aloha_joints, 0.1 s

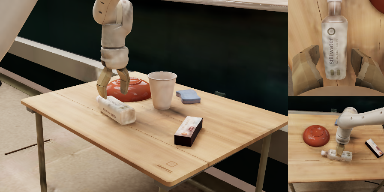R joints 5 41 44 94 -30 57 -19, 529 21 82, 0 0 -100, 98 -18 0, 108. Camera -244 -952 513, 64 69 -34, 73 -68 0
[0.089, 0.719, 0.769, 1.632, -0.529, 0.987, -0.325, 0.76]

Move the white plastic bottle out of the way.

[0.095, 0.751, 0.762, 1.639, -0.559, 0.958, -0.306, 0.76]
